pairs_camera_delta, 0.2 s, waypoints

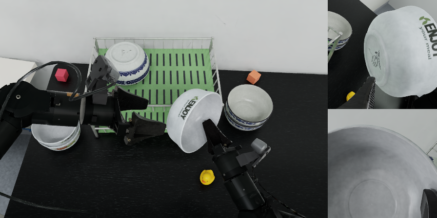R 108 41 633, -40 -84 36, 35 22 91, 7. L -27 11 521, 90 9 42, 35 43 -83, 100. Camera 859, 1 -52 -85

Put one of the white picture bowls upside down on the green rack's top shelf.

R: position x=+1 y=+0 z=-1 rotation rx=+0.2 ry=+0.0 rz=-0.1 grip=-7 | L: position x=+2 y=+4 z=+5 rotation rx=-1.3 ry=-0.1 rz=+0.2 grip=-1
